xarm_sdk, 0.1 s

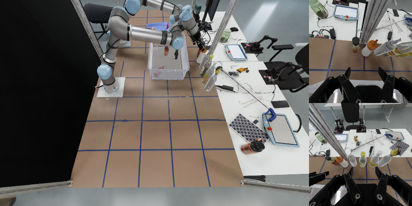R 823 -212 332, 64 0 -77, 1 -100 0, 75. L 823 36 205, 42 -12 -90, 3 -99 14, 87. Camera 436 -1116 995, -1 49 -87, 100 0 -1
right.set_servo_cartesian([823.4, -211.8, 331.7, 179.6, -39.6, 0.9])
right.set_gripper_position(728)
left.set_servo_cartesian([823.5, 36.0, 204.5, 171.0, -24.4, 5.3])
left.set_gripper_position(848)

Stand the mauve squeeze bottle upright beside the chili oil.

right.set_gripper_position(730)
left.set_servo_cartesian([715.8, -16.8, 199.1, 167.1, -3.4, 19.0])
left.set_gripper_position(850)
